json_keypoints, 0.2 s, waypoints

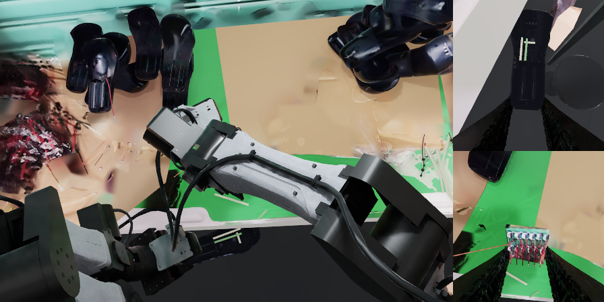R 290 92 49, 42 -2 -91, 37 -91 19, 54. L 128 177 -68, 23 -52 -82, -90 -43 2, 43. Camera -5 4 850, 35 10 -93, 4 -100 -9
{"right": {"points": [239.4, 94.7, 157.7, 276.2, 126.0, 41.7, 303.9, 58.6, 56.1]}, "left": {"points": [100.6, 240.3, 30.2, 99.0, 163.9, -67.6, 156.5, 190.9, -69.0]}}

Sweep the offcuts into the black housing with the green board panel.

{"right": {"points": [226.2, 95.4, 146.7, 270.7, 104.7, 34.4, 283.4, 74.3, 42.0]}, "left": {"points": [101.6, 237.5, 34.1, 118.2, 162.5, -58.6, 136.6, 170.3, -59.5]}}
